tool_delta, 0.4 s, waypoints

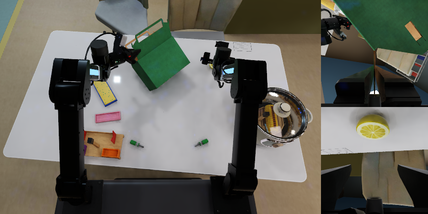R 300 824 642, 20 58 79, -97 0 25, 79. L -99 692 577, 79 24 57, -61 37 70, 3. Camera 912, 0 92 40, 100 0 0

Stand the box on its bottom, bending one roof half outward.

R501500500500500500501 L479521503493500521497
